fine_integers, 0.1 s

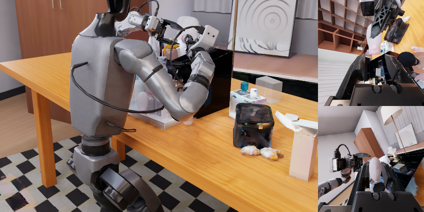R 298 -46 299, 48 82 30, 83 -32 -46, 26. L 297 14 298, 47 -85 -24, -45 1 -89, 45. Camera -593 -972 530, 59 73 -35, 78 -63 1
29827,-4597,29902,-13447,-3650,-13579,2583,29722,1393,29812,-10689,21836,-18919,4469

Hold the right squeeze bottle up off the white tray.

29834,-4600,29907,-13447,-3649,-13581,1246,30213,1001,29614,-10722,21894,-18956,4384
